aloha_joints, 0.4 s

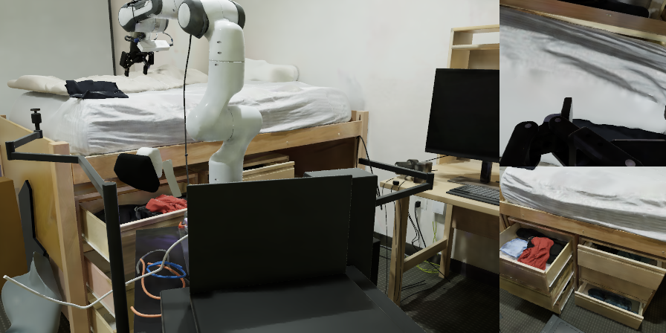R joints 16 -5 9 -103 1 122 -12, 579 268 101, 37 16 -91, -56 83 -8, 88. Camera -1263 260 133, 94 -25 -24, -26 -97 0
[0.274, -0.088, 0.156, -1.797, 0.009, 2.137, -0.206, 1.00]

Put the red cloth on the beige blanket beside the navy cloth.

[0.216, -0.163, 0.106, -2.143, 0.038, 2.261, -0.097, 1.00]
